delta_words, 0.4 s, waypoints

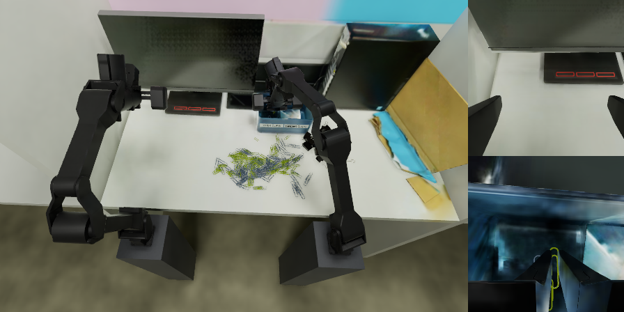R 163 785 683, -1 95 32, 100 0 5, 4. L -276 567 546, 1 67 74, 100 2 -4, 86. Camera 830, 0 86 51, 100 0 0

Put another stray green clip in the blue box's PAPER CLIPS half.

R left 2 up 6 near 8 tipaway 0 open 11 L right 0 tipaway 0
